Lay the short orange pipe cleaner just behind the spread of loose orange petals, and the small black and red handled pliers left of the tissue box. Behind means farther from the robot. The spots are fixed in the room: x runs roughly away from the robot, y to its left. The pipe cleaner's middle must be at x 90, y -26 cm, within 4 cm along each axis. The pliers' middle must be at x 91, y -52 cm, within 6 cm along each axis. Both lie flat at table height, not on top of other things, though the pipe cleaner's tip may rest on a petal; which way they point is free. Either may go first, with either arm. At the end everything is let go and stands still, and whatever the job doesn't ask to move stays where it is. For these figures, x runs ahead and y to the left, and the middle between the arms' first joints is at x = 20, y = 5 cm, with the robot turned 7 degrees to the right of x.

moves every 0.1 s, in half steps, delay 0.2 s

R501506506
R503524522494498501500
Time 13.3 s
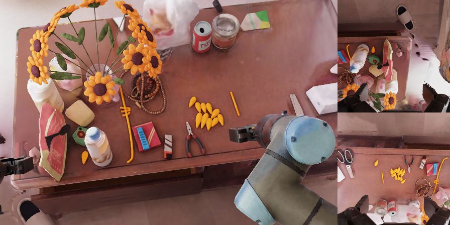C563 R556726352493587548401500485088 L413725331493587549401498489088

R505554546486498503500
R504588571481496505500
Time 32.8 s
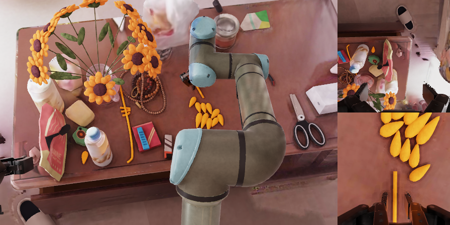C563 R531823440500600500409500458030 L413725331493587549401498489087

R499470488500500500517
R498480492502500500515
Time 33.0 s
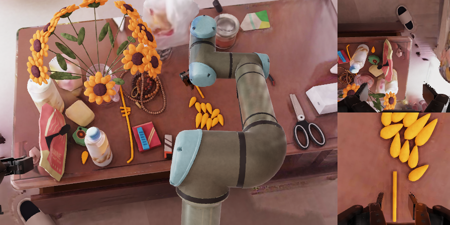C563 R531820439500600499409499458045 L413725331493587549401498489087

R499492496
hold
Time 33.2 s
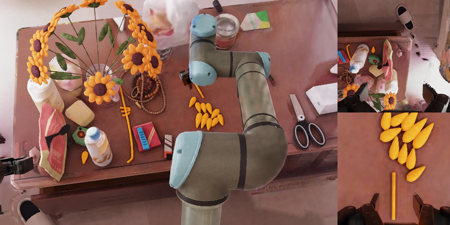C563 R531818438500600500409500458060 L413725331493587549401498489087

hold
R499458478
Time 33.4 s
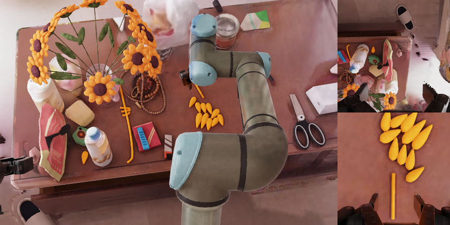C563 R531818438500600500409500458060 L413725331493587549401498489087

R496386431
R495360411
R496410441
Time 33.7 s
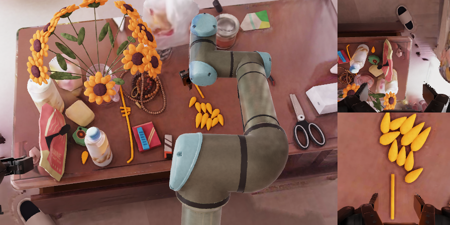C563 R531810434500600500409500458060 L413725331493587549401498489087

R498476482
hold
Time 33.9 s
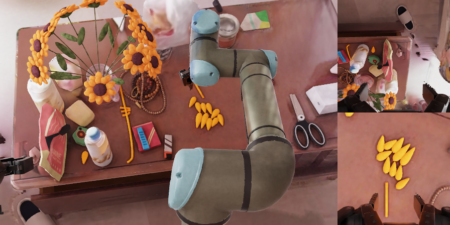C563 R531799426500600501409500458060 L413725331493587549401498489087

hold
hold
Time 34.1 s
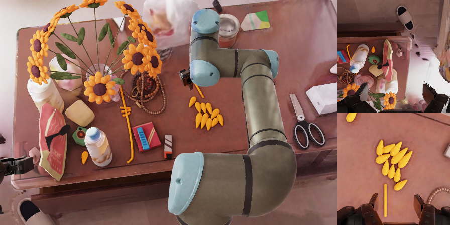C563 R531799426500600501409500458060 L413725331493587549401498489087

hold
hold
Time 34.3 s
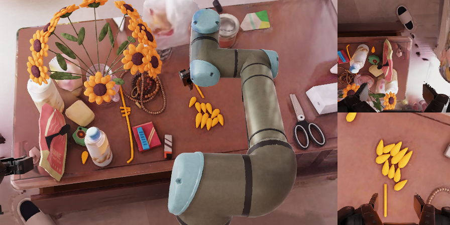C563 R531799426500600501409500458060 L413725331493587549401498489087

hold
hold
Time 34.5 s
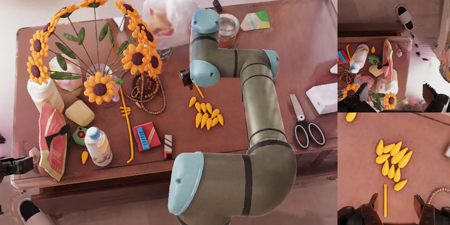C563 R530799426500600500409500458060 L413725331493587549401498489087

hold
hold
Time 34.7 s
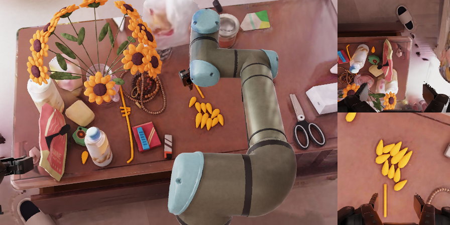C563 R530799426500600500409500458060 L413725331493587549401498489087

hold
hold
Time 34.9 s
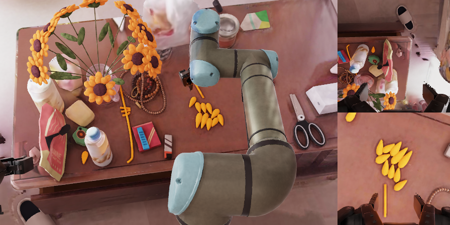C563 R530799426500600500409500458060 L413725331493587549401498489087

hold
hold
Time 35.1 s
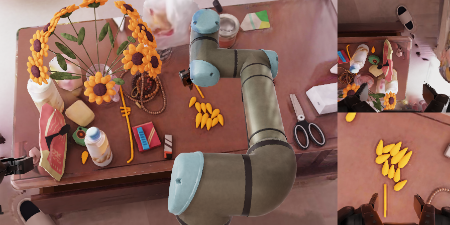C563 R530799426500600500409500458060 L413725331493587549401498489087

done
